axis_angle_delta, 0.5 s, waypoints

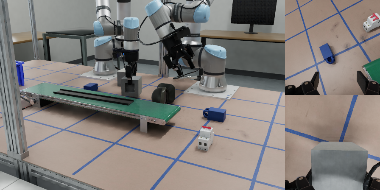R 312 28 83, -1 1 -100, -96 -28 0, 81. L 431 368 208, -2 52 -86, 90 -37 -24, 75. Camera 1584 780 505, -83 -45 -32, -48 88 0

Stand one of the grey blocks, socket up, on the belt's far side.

right position: 0.0 0.0 -1.7; rotation: -0.46 0.00 0.89 0.7; gripper: 8.8
left position: 0.0 0.0 0.0; rotation: 0.67 -0.05 0.74 0.1; gripper: 7.4
